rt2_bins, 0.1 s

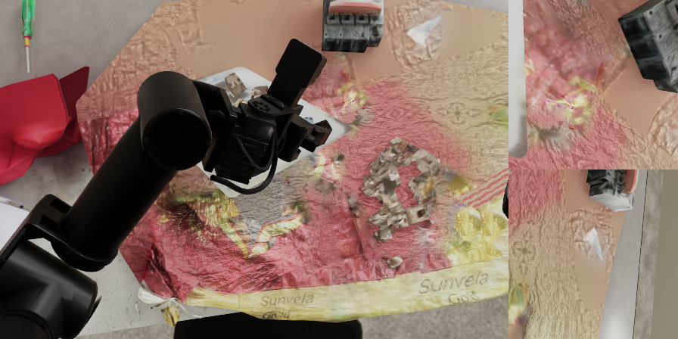R 369 -338 172, 78 21 -59, 26 -97 0, 103. L 450 -27 53, 43 -35 -83, -50 -86 10, 42. Camera 164 14 846, 24 5 -97, 10 -99 -2

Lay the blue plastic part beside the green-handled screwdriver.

0 128 128 128 128 128 128 0 128 127 128 128 128 128 150
